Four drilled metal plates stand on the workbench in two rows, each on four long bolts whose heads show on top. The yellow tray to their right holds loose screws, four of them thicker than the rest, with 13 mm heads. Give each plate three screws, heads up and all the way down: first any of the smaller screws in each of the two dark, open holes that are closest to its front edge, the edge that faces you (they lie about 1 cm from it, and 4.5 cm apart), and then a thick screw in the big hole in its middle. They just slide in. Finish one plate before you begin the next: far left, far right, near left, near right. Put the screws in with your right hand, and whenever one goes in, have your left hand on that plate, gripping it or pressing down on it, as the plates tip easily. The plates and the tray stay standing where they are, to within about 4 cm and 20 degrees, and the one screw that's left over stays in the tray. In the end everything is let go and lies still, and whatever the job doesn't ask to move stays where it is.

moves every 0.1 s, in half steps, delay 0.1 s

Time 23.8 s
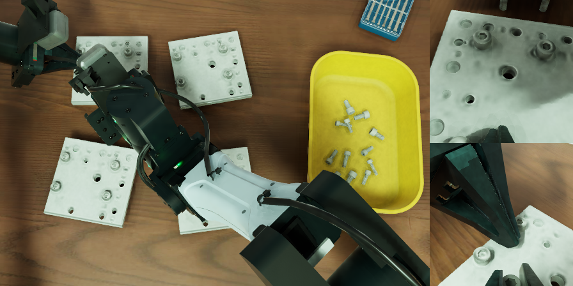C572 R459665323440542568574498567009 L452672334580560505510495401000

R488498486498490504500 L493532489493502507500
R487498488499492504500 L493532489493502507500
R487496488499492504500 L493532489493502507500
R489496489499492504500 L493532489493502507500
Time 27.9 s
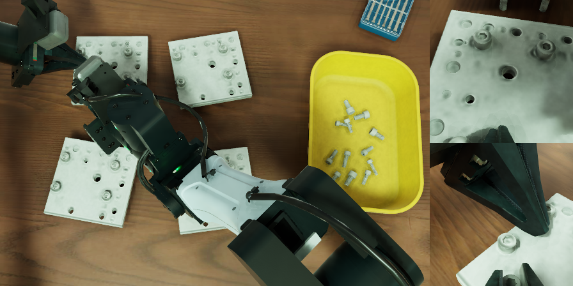C572 R456670321435542563570500572009 L452672334580560505510495401000

R502522498 L493532489493502507500
R504522499 L493532489493502507500
R504518499 L493532489493502507500
R504508499 L493532489493502507500
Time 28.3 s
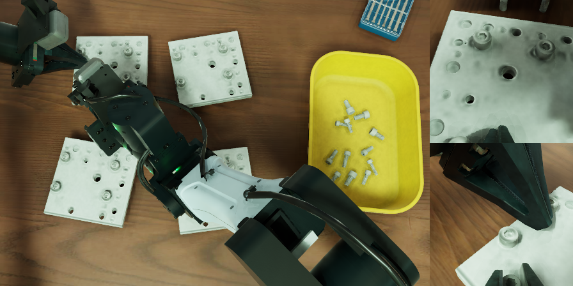C572 R456672321435544563570500572009 L452672334580560505510495401000

R502506498 L493532489493502509500
R502506498 L493532489493502509500
R502506498 L493532489493502509500
R502506498 L493532489493502507500
R502506498 L493532489493502507500
R502506498 L493532489493502507500
R502506498 L493532489493502509500
R502506498 L493532489493502509500
R502506498 L493532489493502509500
R502504498 L493532489493502507500
R502504498 L493532489493502507500
R502504498 L493532489493502507500
R502504498 L493532489493502509500
R502504498 L493532489493502509500
R502504498 L491532489493502509500
R500504498 L493532489493502507500
R502504498 L493532489493502507500
R502504498 L493532489493502509500
L491532489493502509500
L491532489493502509500
R500500500500500500514 L493532489493502509500
R498494500500500502507 L493530491493502509500
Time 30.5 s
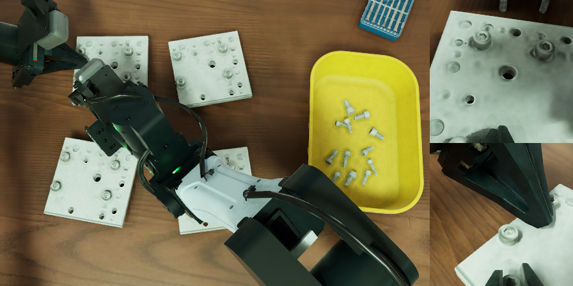C572 R456672320436545562570500572014 L452672334580560505511494401000

R496476503505500505500 L493530489493502507500
R491450509511500511500 L493530491495502507500
R489426511514500514500 L493530491495502507500
R486402512518500518500 L491532489493502509500
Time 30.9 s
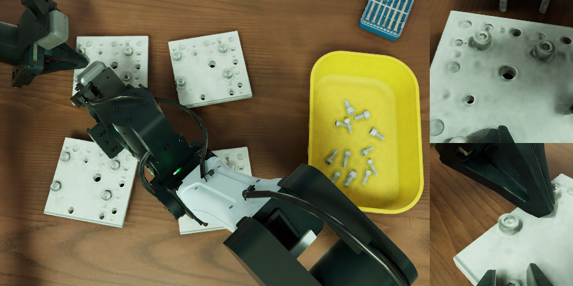C572 R457673320436545562570501571017 L452672334580560505511494401000

R501382510511506511500 L492532487493502509500
R513364508506514503500 L491532489493502509500
R536352505500520500500 L494532487493502509500
R552352505502526500500 L493532489493502509500
